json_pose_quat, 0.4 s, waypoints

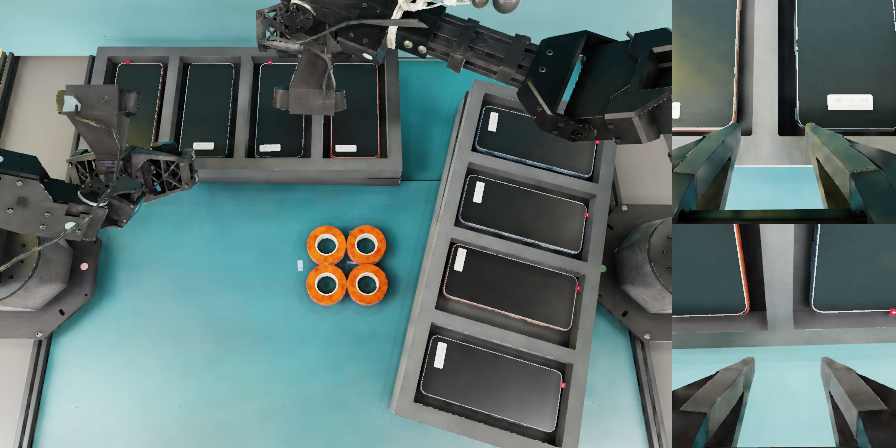R 319 43 111, 36 4 -93, -1 100 3, 36. L 159 269 96, 71 -1 -71, 0 -100 1, 35. Camera -136 5 694, 29 1 -96, 0 -100 -1
{"right": {"position": [0.319, 0.043, 0.111], "rotation": [0.181, -0.003, 0.983, 0.018], "gripper": 0.036}, "left": {"position": [0.159, 0.269, 0.096], "rotation": [0.005, 0.924, 0.002, 0.383], "gripper": 0.035}}

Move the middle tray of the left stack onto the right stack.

{"right": {"position": [0.324, 0.039, 0.076], "rotation": [0.175, 0.001, 0.985, 0.005]}, "left": {"position": [0.173, 0.274, 0.079], "rotation": [0.000, 0.924, 0.000, 0.382], "gripper": 0.037}}
